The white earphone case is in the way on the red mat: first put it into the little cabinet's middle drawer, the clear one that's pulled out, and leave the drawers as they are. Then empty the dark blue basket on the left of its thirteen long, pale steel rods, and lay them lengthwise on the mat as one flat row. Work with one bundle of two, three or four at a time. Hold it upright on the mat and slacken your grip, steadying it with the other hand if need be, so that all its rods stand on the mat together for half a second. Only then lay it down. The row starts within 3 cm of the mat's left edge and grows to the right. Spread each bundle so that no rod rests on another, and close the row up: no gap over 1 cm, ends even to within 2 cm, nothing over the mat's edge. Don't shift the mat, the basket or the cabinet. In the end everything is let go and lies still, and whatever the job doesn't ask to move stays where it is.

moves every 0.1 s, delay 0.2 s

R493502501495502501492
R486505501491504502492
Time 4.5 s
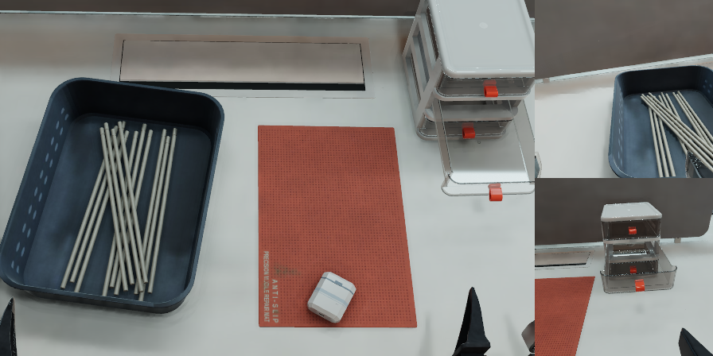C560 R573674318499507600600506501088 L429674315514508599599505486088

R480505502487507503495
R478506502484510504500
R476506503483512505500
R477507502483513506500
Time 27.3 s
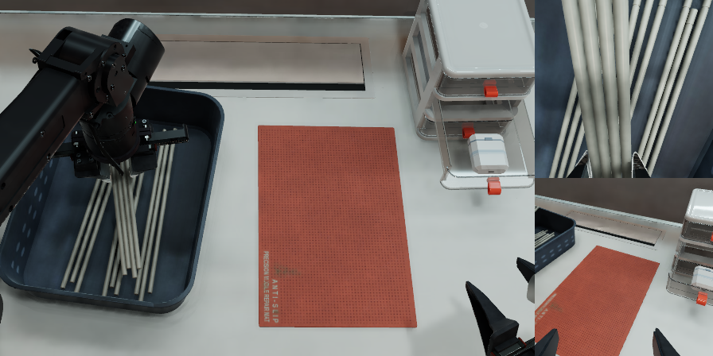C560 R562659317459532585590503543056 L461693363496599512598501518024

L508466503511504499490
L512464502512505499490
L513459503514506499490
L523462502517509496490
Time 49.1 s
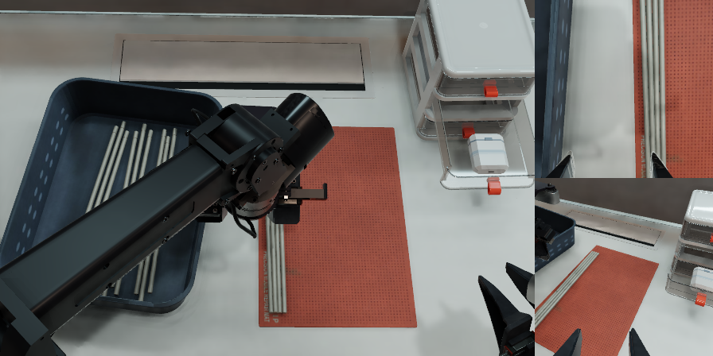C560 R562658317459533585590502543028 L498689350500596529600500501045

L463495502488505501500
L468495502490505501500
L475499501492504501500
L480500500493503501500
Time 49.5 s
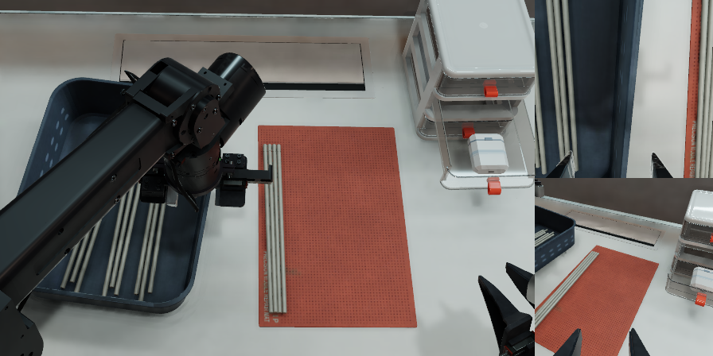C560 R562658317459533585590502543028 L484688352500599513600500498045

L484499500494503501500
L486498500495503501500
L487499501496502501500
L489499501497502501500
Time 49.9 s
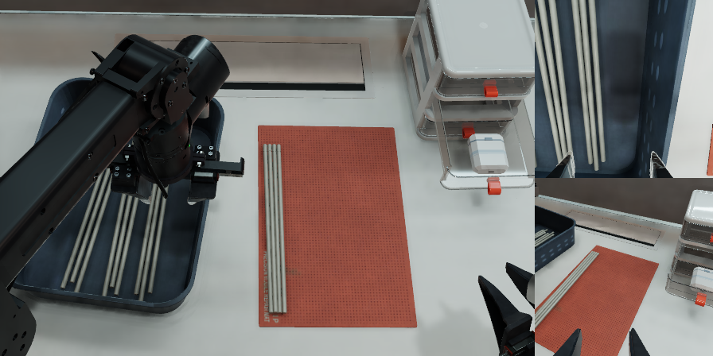C560 R562658317459533585590502543028 L477688352500600504600500495045

L490498500497502501500
L491498500497501500500
L490498500497501500500
L491499501
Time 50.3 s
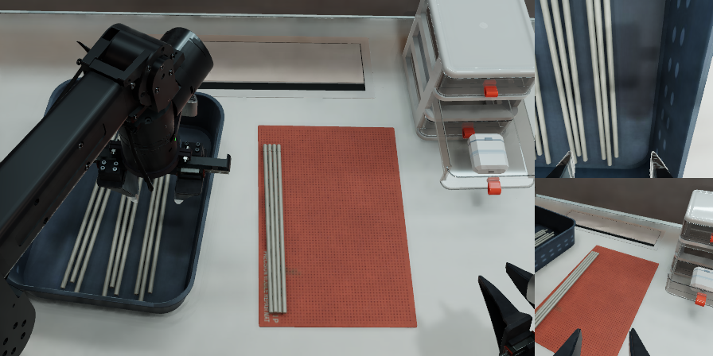C560 R562658317459533585590502543028 L473688353500600499600500494045

L494498500
L497498500
L498498499
L498498499
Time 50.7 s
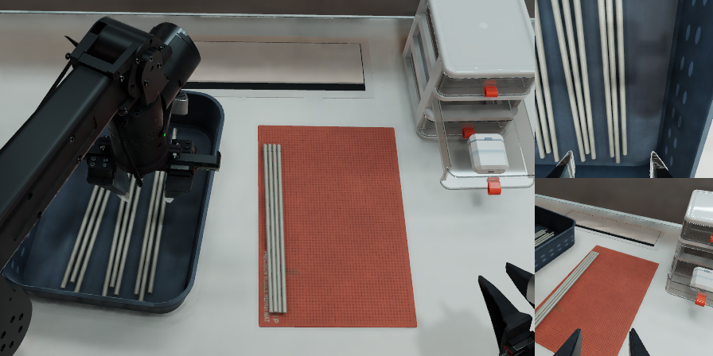C560 R562658317459533585590502543028 L471688353500600497600499493045

L499498500
L499497500
L499497500
L500498500
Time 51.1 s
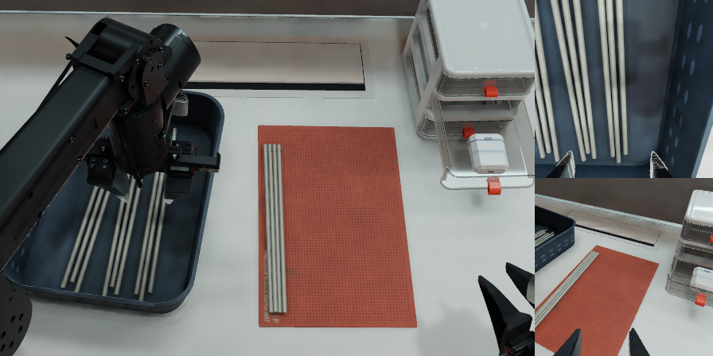C560 R562658317459533585590502543028 L471688353500600496600500493045

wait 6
L500512507499500501487
L500525514499500501487
L499537516499500501491
L499539514
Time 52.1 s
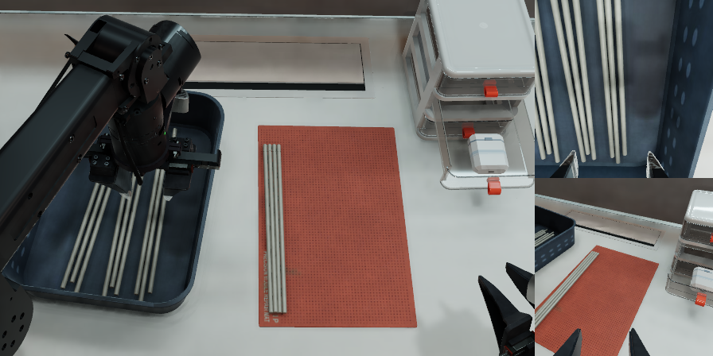C560 R562658317459533585590502543028 L471689354500600497600499493038

L500532512
L501525509
L500522505
L500520503
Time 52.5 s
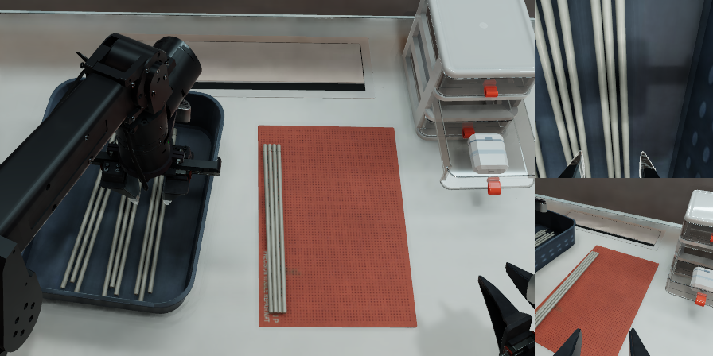C560 R562658317459533585590502543028 L471701358500600497600500493033

L500518502
L499515502
L499515501
L499514501
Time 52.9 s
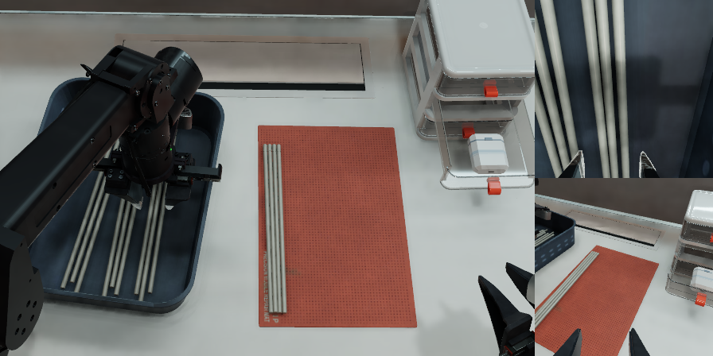C560 R562658317459533585590502543028 L471706359500600497600500493033

L499514501
L499514500
L499511500
L499508500
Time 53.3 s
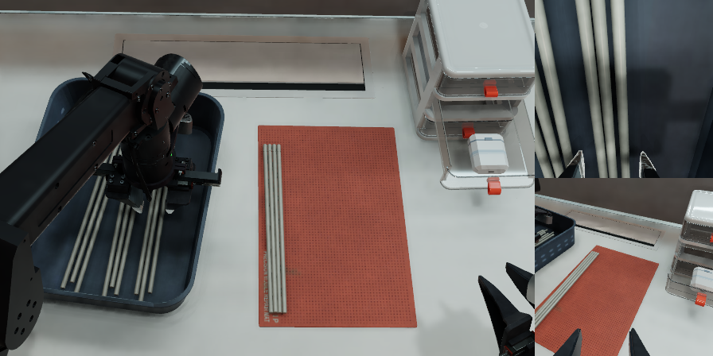C560 R562658317459533585590502543028 L471709359500600497600500493033

L499506501
L499506500
L499505500
L499505500
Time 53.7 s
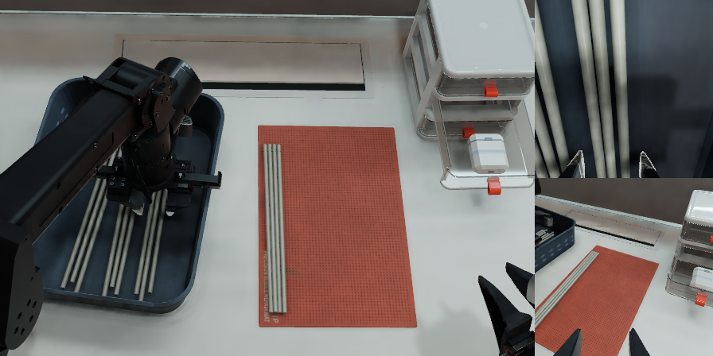C560 R562658317459533585590502543028 L471710359500600497600500493033

L499504500
L500503500
hold
hold
hold
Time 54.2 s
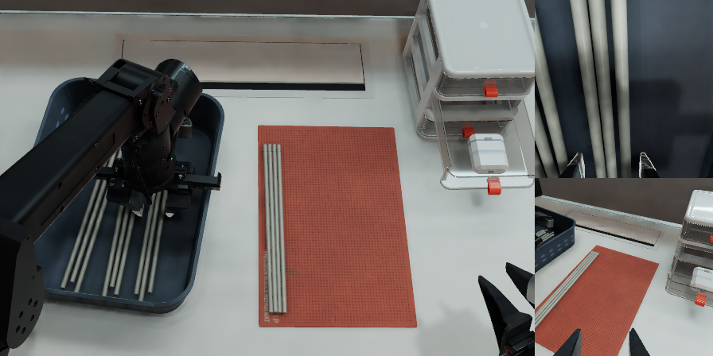C560 R562658317459533585590502543028 L471711359500600496600500493033

hold
L500500500500500500466
L500500500500500500466
L499500500500500500480
L500500500500500500482
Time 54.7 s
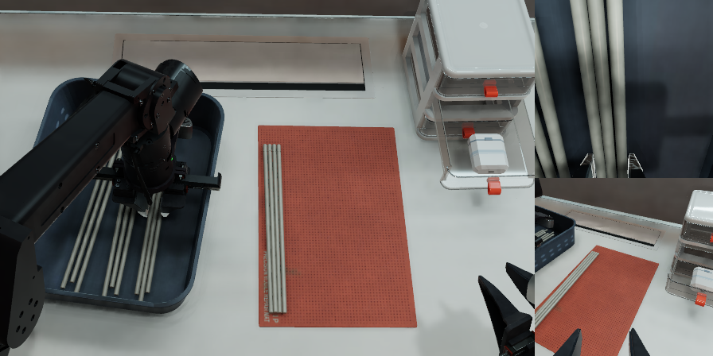C560 R562658317459533585590502543028 L471711359500600496600500493019

L500500500500500500482
L500500500500500500482
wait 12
L501487501503501499490
L502473501507502499490
L503460502510502499490
L505452505513503498490
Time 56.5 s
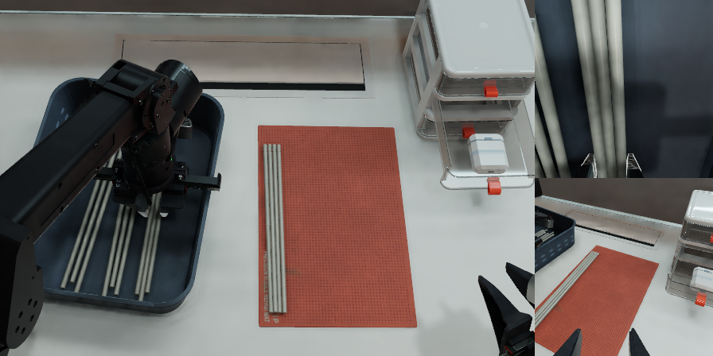C560 R562658317459533585590502543028 L470711359500600497600500493018

L506452504513503497490
L503469502508502498490
L502469502508502498490
L503464502510503498490
